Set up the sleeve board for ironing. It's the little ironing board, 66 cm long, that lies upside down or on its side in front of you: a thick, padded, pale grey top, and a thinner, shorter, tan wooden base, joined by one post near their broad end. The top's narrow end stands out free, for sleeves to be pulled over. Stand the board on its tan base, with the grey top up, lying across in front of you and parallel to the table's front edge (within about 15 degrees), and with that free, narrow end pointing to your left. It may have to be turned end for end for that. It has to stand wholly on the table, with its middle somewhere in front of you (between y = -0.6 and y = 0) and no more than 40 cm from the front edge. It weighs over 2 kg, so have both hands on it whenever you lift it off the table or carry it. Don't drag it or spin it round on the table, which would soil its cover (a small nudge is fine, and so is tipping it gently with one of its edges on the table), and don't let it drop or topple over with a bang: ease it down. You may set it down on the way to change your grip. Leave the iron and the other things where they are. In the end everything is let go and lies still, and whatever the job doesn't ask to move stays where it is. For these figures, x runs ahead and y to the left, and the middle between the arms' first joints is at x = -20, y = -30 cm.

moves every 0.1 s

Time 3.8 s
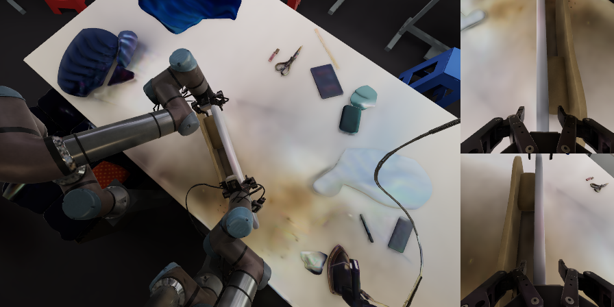C578 R511715267505588546593479531063 L483709344526596488407521469064

R500525512 L506527496
R500514507 L503516498
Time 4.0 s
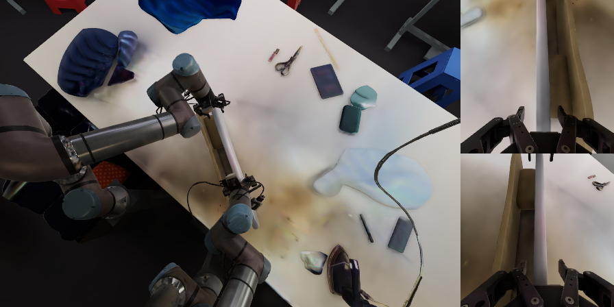C578 R511719269505588546593479531063 L484712343526596488407521469064

R500506503501500500460 L501507499499500500460
R500501501501500500460 L500502500499500500460
